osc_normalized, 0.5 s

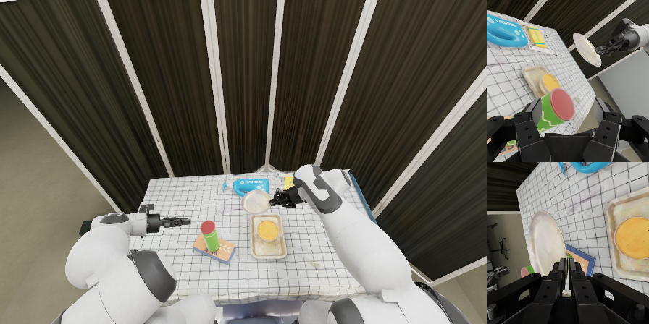R 442 -88 317, 16 69 -71, -16 -69 -71, 4. L 362 287 305, 25 -91 -33, -52 -41 75, 62. Camera -84 26 1127, 69 2 -72, 0 -100 -2

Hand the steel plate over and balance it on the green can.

[-0.173, 0.390, -0.011, 0.073, -0.032, 0.068, 1.00, 0.004, -0.015, 0.095, 0.058, 0.361, 0.105, 0.29]
